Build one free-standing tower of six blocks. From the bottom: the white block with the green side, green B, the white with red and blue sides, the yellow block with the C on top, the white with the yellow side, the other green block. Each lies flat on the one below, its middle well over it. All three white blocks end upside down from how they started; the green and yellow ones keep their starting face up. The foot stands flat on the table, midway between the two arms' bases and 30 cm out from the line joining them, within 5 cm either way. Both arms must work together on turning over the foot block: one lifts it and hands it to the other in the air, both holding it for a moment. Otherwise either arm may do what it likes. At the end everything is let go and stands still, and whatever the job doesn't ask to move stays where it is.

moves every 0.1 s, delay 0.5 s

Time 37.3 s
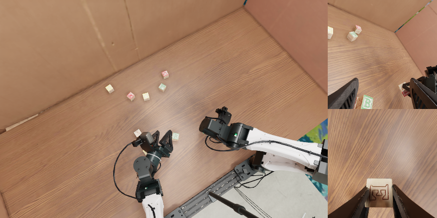C572 R545716298476592531581537455029 L501693286536516592566426487064

R446456491470488536490 L500491503
R449456490472485534490 L499490503503501500500
R457461489477485529490 L498490503503501500500
R464465490481486524490 L497491503503501501500
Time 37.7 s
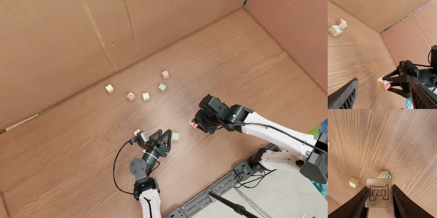C572 R529709299448585502567542438029 L502693287546510588550415484064

R476472490486489517490 L497492503
R484476493490492513490 L499492503
R490480495494495510490 L498494502
R492482497496496508490 L498497501
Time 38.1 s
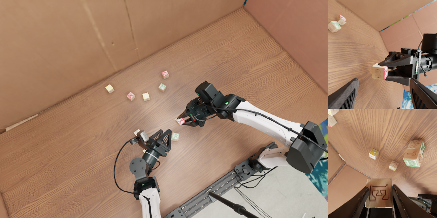C572 R513702299425562477559546434029 L502693287546510588548414485064

R494484497496497506490 L498498501
R495486497497497505490 L498499501
R495486498497497505490
R495486498498497505490
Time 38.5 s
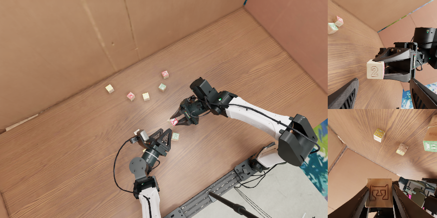C572 R508699297421551467558546433029 L503692287547509588548414483064

R496488498498497504490
R498492499498498503490
R499496500
hold
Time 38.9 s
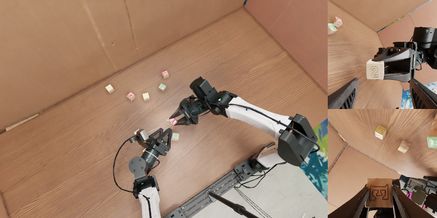C572 R507698297420550466558546432029 L503691288547508588548414482064

hold
hold
hold
hold
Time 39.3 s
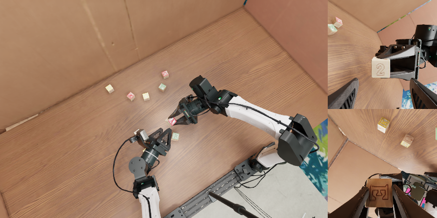C572 R506695296419546463558547433029 L502691288547508588549415482064

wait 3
L502501504
L504501507
L509504514
L513505519501499500500
L515505520
L512505518
L509502513
